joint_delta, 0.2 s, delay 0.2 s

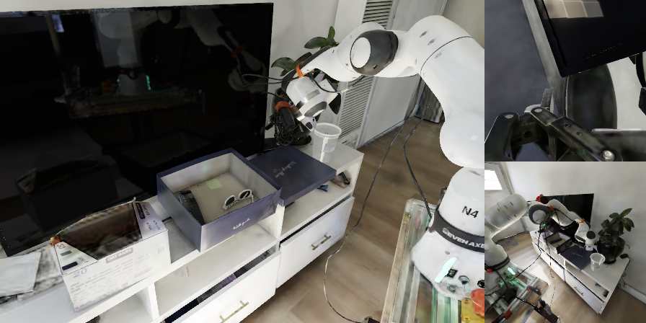R joints -43 64 6 -75 63 150 27, 656 -452 283, 63 12 -76, 68 -56 47, 85. Camera 164 679 918, 41 -75 -53, -86 -50 5

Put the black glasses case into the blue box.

R512546493560494504527499
